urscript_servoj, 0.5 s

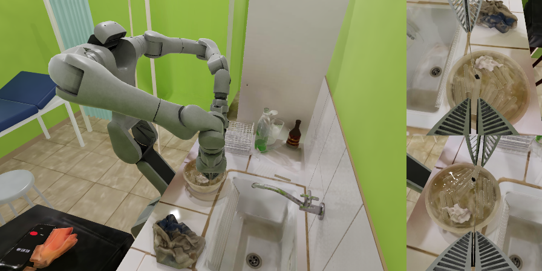R joints 31 -51 -138 -87 44 3 63, 493 -190 142, -12 39 -91, 96 29 0, 2. L joints 8 52 83 -119 -58 54 -27, 455 -28 129, 8 -54 -84, -99 -14 0, 10. Camera 684 -806 777, -28 78 -56, 94 34 0
servoj([0.5464, -0.8875, -2.4154, -1.5230, 0.7712, 0.0591, 1.1014]) # right
rq_move(251) # right
servoj([0.1398, 0.9138, 1.4501, -2.0828, -1.0109, 0.9497, -0.4778]) # left
rq_move(234) # left

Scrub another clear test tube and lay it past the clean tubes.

servoj([0.5340, -0.8389, -2.3981, -1.5429, 0.7986, 0.0111, 1.0685]) # right
rq_move(255) # right
rq_move(255) # left
